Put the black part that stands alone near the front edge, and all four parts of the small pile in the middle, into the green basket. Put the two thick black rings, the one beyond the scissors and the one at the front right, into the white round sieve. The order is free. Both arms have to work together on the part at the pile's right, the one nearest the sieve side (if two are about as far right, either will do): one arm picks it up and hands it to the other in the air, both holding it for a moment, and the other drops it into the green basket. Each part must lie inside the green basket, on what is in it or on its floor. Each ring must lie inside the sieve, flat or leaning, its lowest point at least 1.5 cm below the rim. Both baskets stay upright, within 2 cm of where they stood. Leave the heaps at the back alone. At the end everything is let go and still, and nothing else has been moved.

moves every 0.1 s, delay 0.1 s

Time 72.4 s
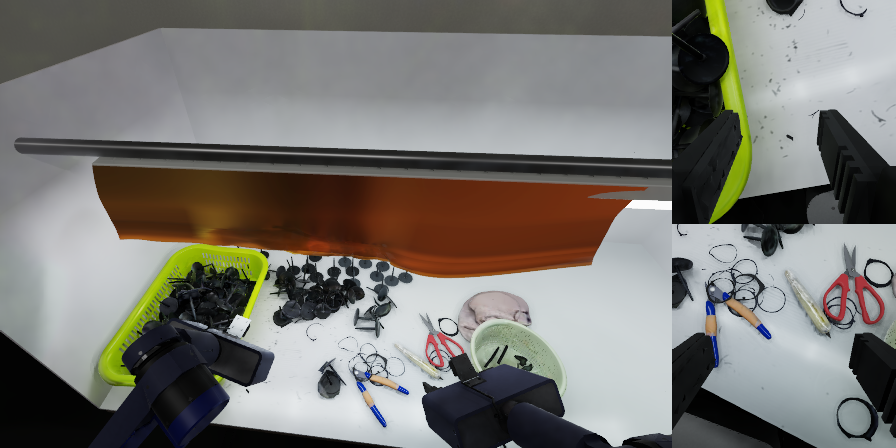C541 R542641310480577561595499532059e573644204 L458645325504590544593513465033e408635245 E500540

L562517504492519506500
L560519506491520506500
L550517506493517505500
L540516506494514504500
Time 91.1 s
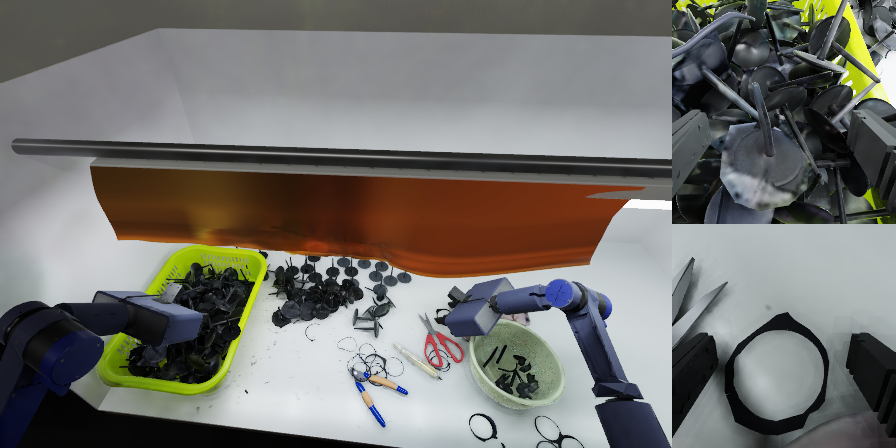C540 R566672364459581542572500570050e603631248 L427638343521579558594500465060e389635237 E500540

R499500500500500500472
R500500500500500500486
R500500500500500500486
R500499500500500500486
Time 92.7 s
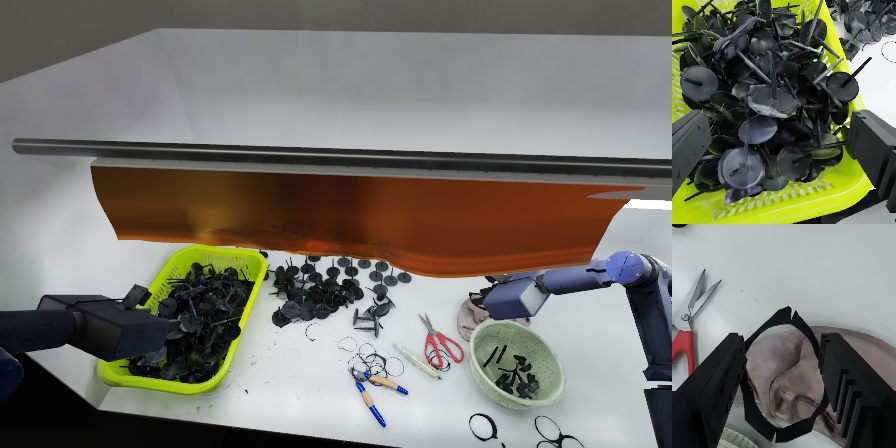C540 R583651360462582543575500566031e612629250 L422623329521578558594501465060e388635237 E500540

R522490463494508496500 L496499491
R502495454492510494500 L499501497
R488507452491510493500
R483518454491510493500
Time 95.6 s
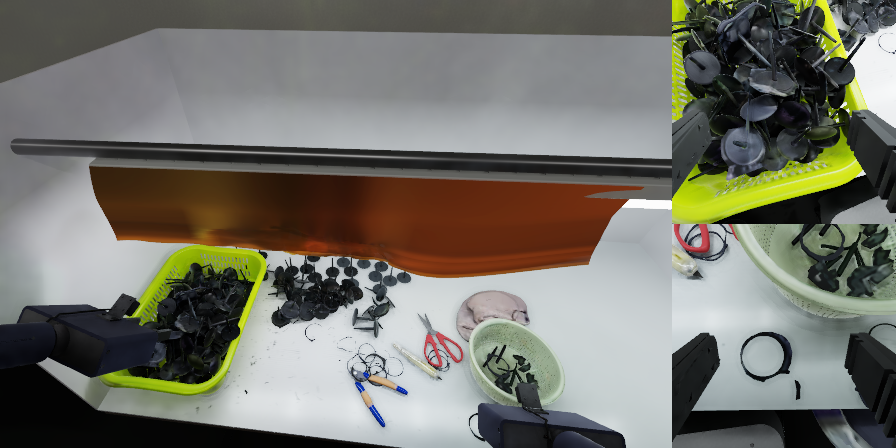C540 R572652302508583555599499487055e587642194 L420623326521579558594501465060e387636235 E500540

R493529508503504500500
R499527506503500499500
R502519502
R501510500
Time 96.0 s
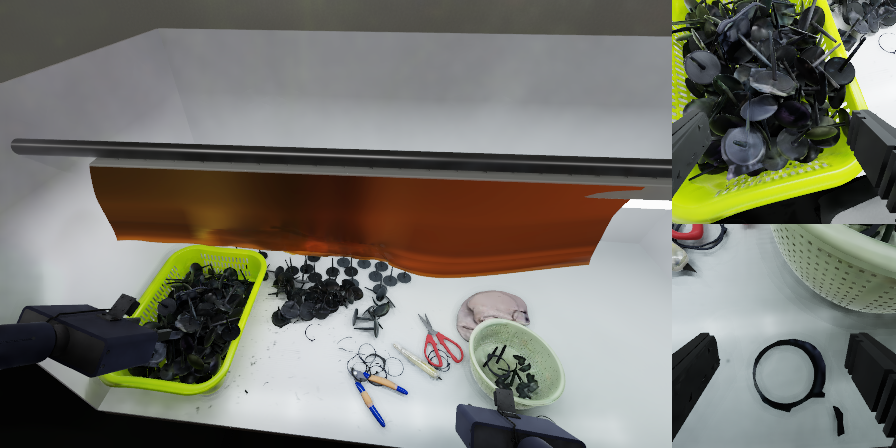C540 R569663305511581557598500482055e586642188 L420623326521579558594501465060e387636235 E500540

R501506501
R501506501
R500504500
hold
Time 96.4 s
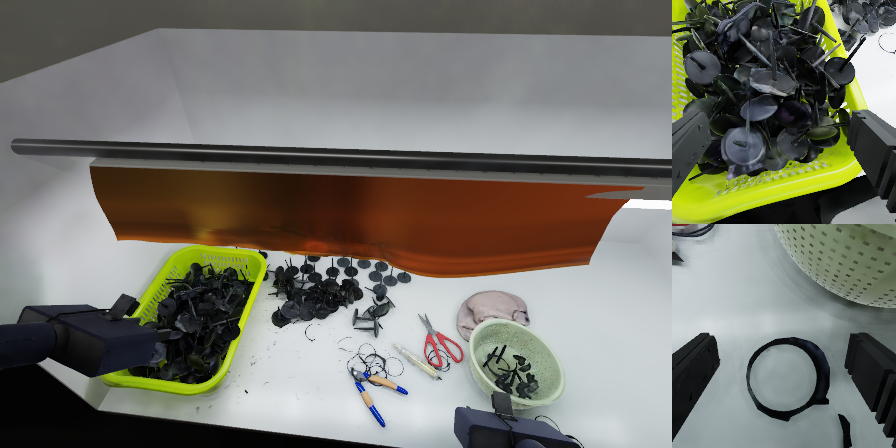C540 R569666305511581558598500482055e588642187 L420623326521579558594501465060e387636235 E500540

hold
hold
R501507498
R501514496
R501513496
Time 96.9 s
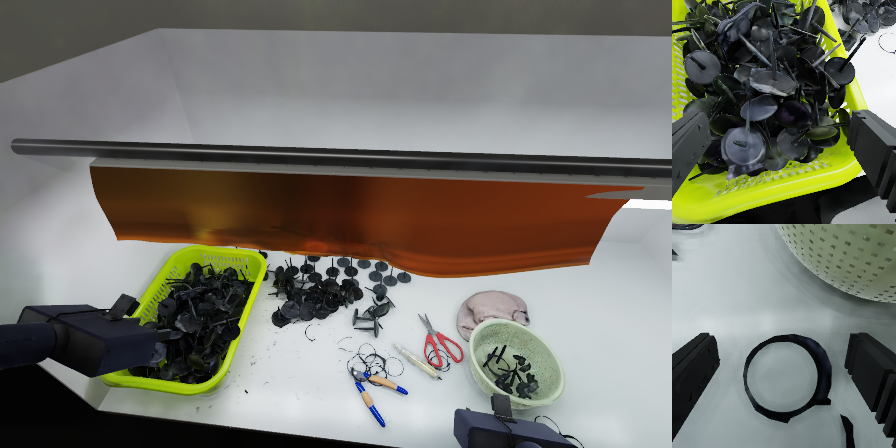C540 R569668305511581558598500482055e588641186 L420623326521579558594501465060e387636235 E500540

R501509498
R500506499
R500504500
hold
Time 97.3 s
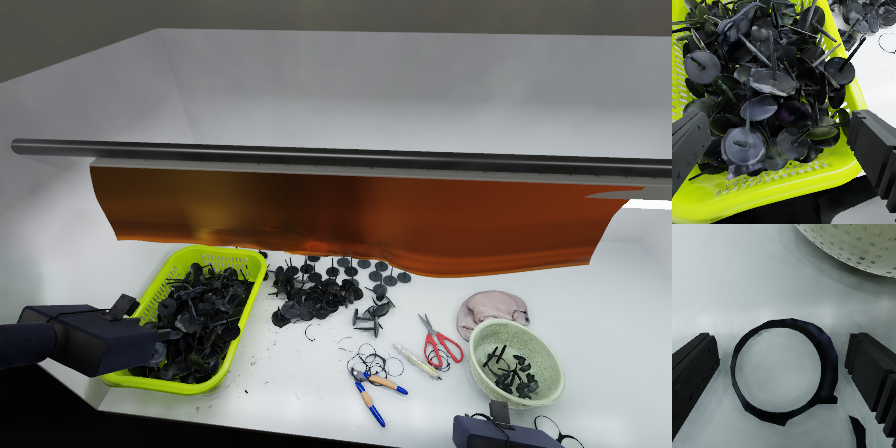C540 R569672304511581558598500482055e589641184 L420623326521579558594501465060e387636235 E500540

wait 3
R500501500
R500503500
R500501500
hold
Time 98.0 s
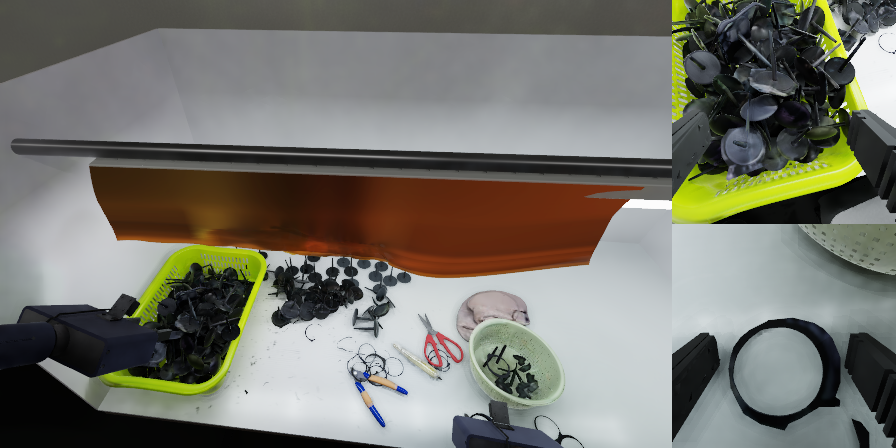C540 R569672304511581558598500482055e590641184 L420623326521579558594501465060e387636235 E500540

R500500500500500500461
R500500500500500500461
R500500500500500500472
R500500500500500500486
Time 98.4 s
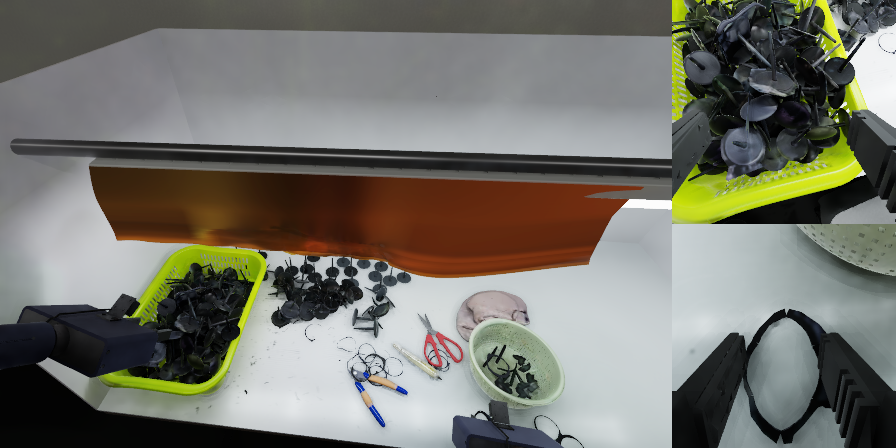C540 R569672304511581558598500482031e590641184 L420623326521579558594501465060e387636235 E500540

R500500500500500500486
R500500500500500500486
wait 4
R499488500500497500509
R499476500499494499500
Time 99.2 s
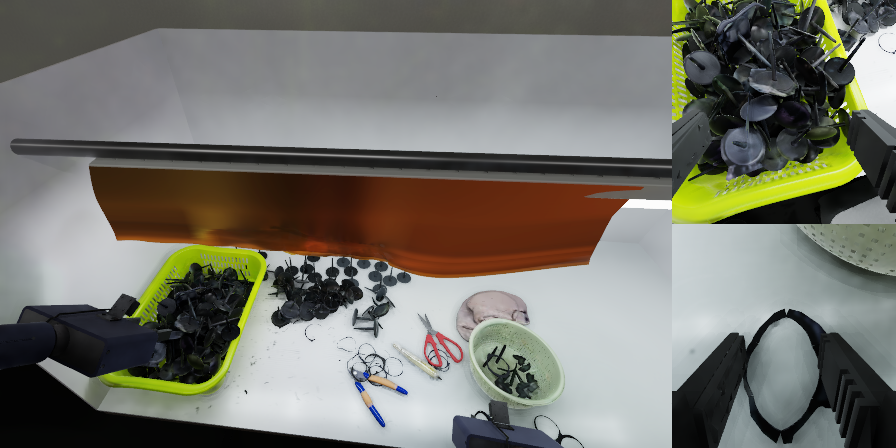C540 R569672303510581558599500483031e590641185 L420623326521579558594501465060e387636235 E500540

R496460496496490499500
R492449492494488499500
R492453494493489500500
R493462497491490500500
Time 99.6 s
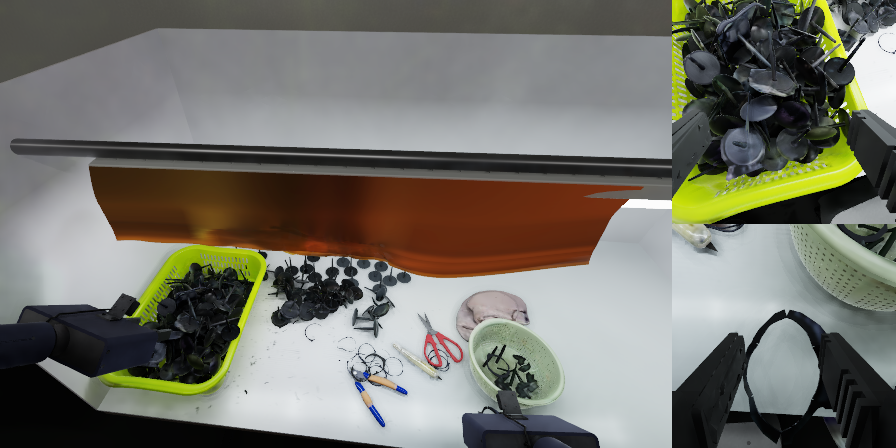C540 R567656301504585552600497498031e591642196 L420623326521579558594501465060e387636235 E500540

R508474513489488499500
R521482528488487499500
R534492539487488499500
R539499545487488499500
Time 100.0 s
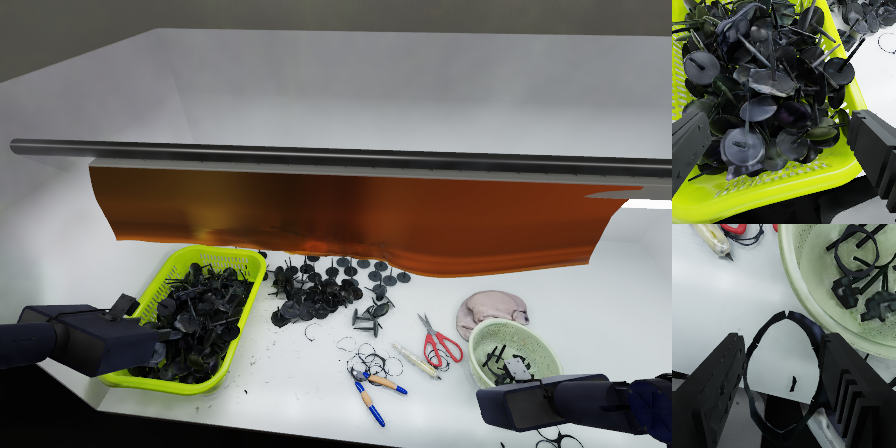C540 R572646307496593536598497517031e591641221 L420623326521579558594501465060e387636235 E500540

R537511542489489499500
R532520537491489499500
R522531525499494500500
R514537517506499502500
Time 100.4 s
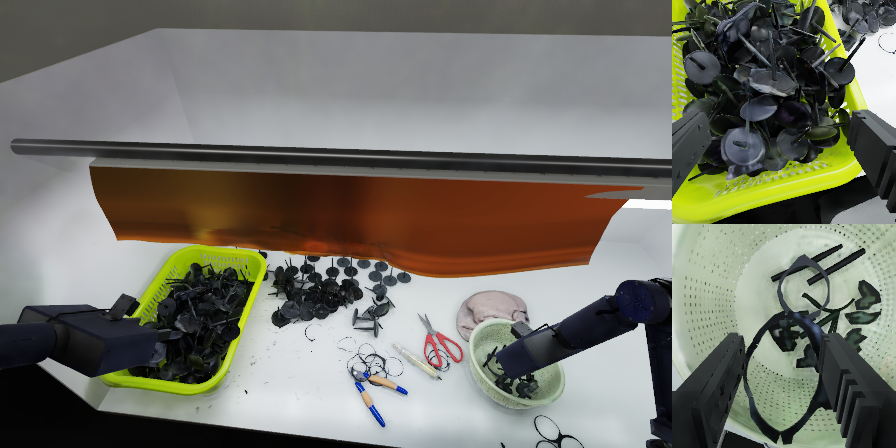C540 R586653324493597522594499533031e600636239 L420623325521579558594501465060e387636235 E500540

R506534505505500503500
R502526501504501502500
R500514500
R500504499
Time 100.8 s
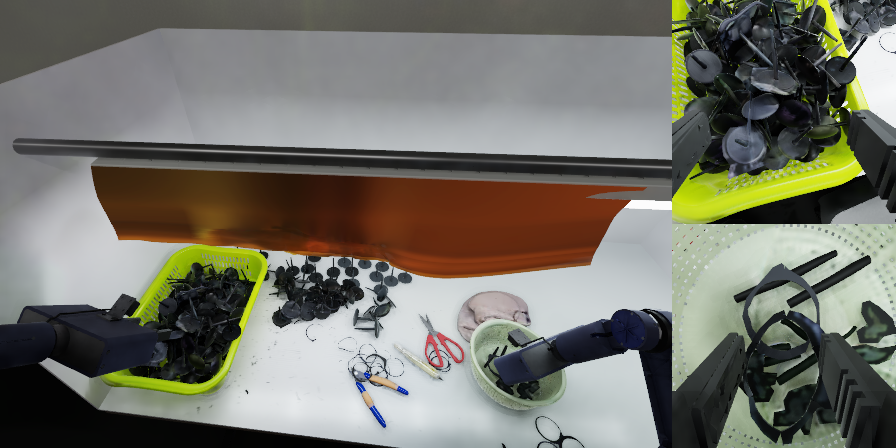C540 R589665326490595529594500533031e602639231 L420623326521579558594501465060e387636235 E500540

hold
hold
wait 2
R500499500500500500525
R500499500500500500525
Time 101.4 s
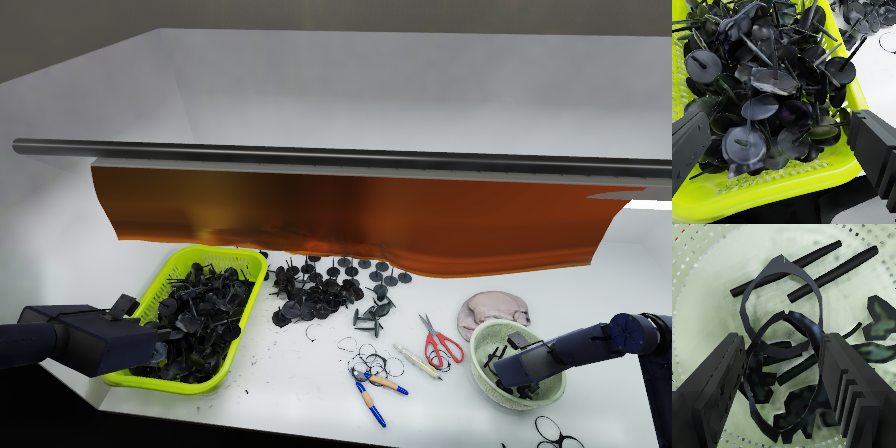C540 R589665326490595529594500533036e602639230 L420623326521579558594501465060e387636235 E500540

R500499500500500500514
R500499500
R500487500
R500475500
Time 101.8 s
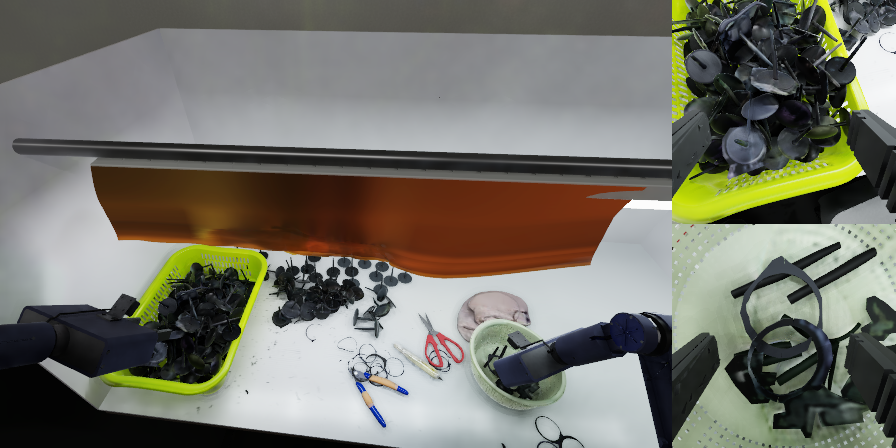C540 R589664326490595529594500533055e602639231 L420623326521579558594501465060e387636235 E500540

R501463499
R502457498
R503465493
R505476488
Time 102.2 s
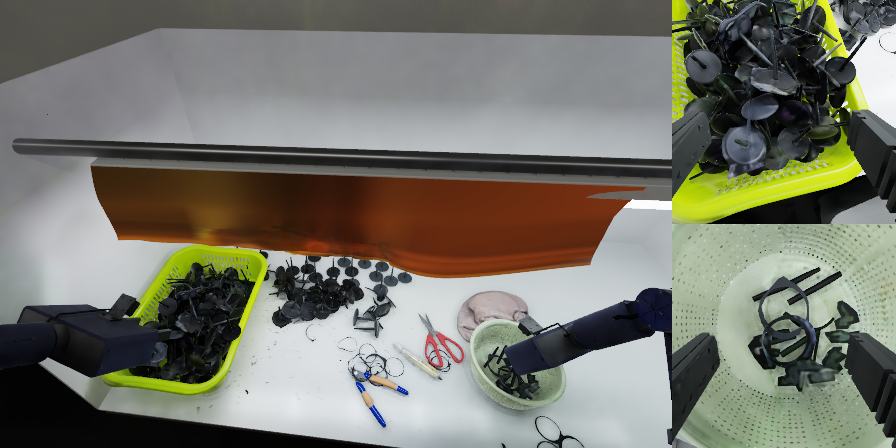C540 R589650325490595529594500533055e602637237 L420623326521579558594501465060e387636235 E500540

R507485483
R508490480
R504495488
R501499497
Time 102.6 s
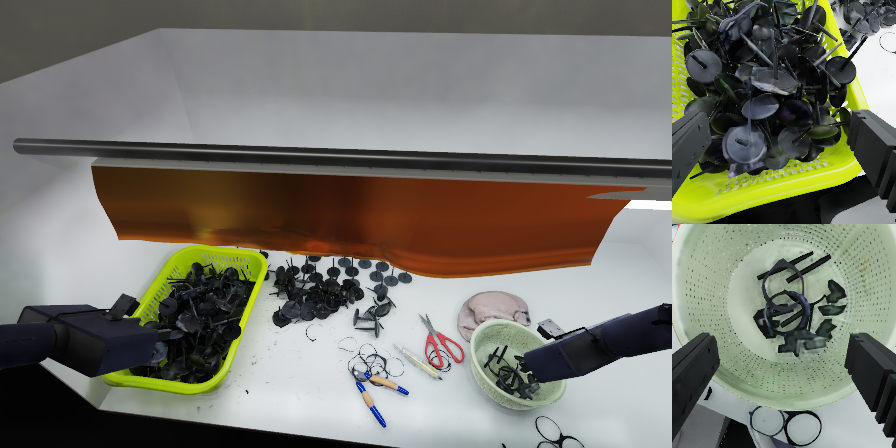C541 R590648320490595529594500534055e603641239 L419627327521579558594501465060e386640236 E500540

Re505500499
Re505500499
hold
hold
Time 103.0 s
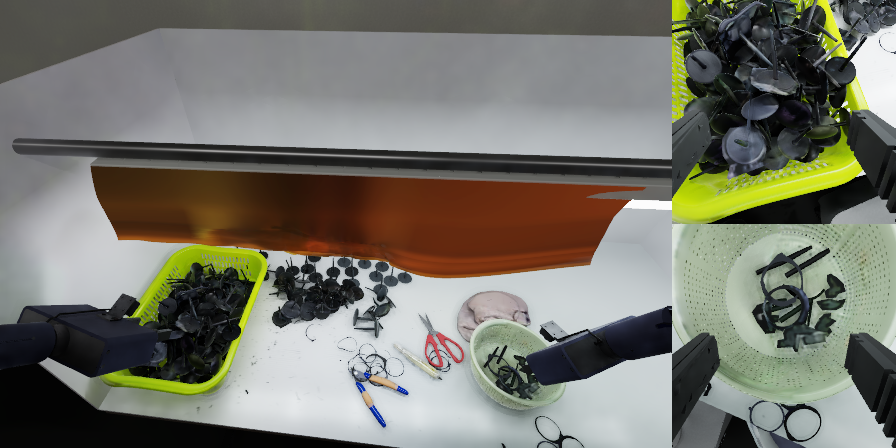C540 R592643318490595529594500533055e605637237 L420623326521579558594501465060e387636235 E500540

hold
hold
hold
hold
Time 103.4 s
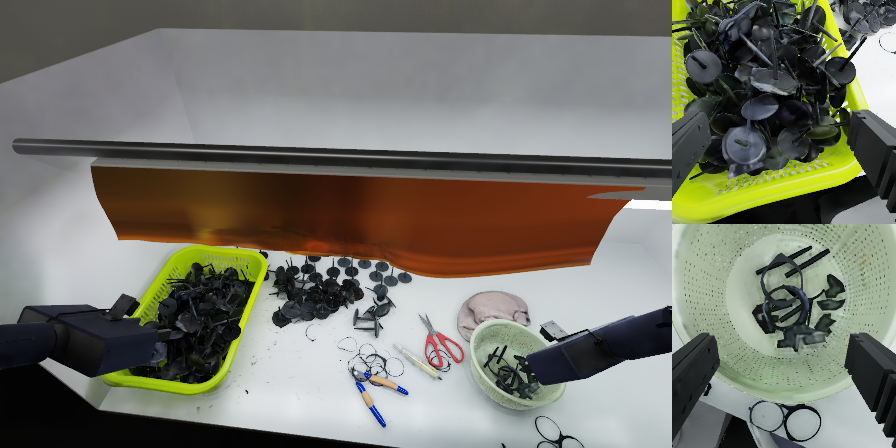C540 R592643318490595529594500533055e605637237 L420623326521579558594501465060e387636235 E500540

hold
hold
hold
hold
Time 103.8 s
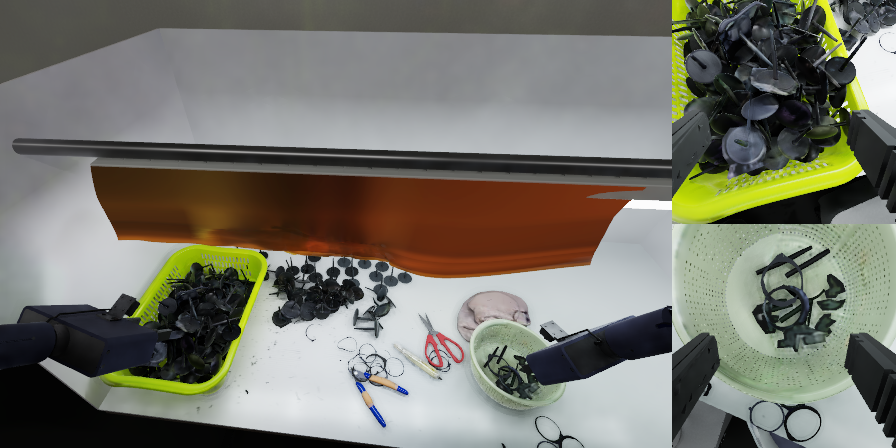C540 R592643318490595529594500533055e605637237 L420623326521579558594501465060e387636235 E500540

hold
hold
hold
